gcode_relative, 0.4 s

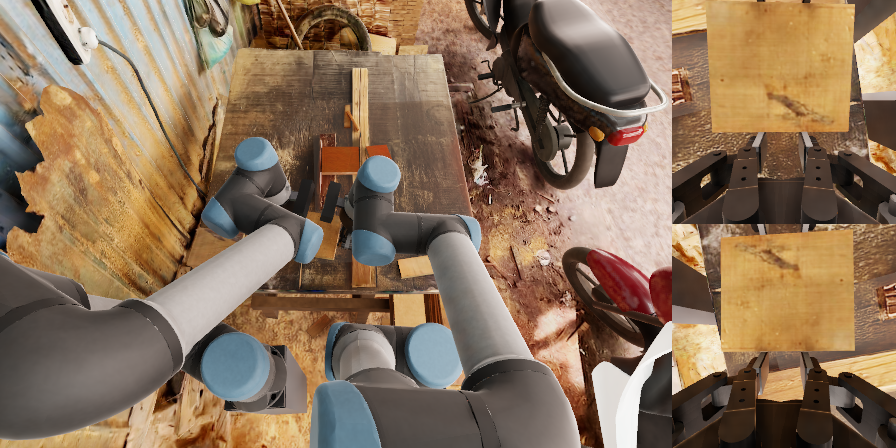R 306 -37 126, 4 21 -98, 97 -26 -1, 30. L 340 93 118, -6 -16 -99, -97 25 2, 30. Camera -100 9 947, 47 -3 -88, -5 -100 1

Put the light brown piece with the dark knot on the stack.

T1 G91 G1 X16.7 Y56.5 Z13.7 A1.0 B0.6 C19.6 S30.0
T2 G91 G1 X-25.0 Y52.6 Z16.2 A0.9 B0.7 C19.9 S29.6
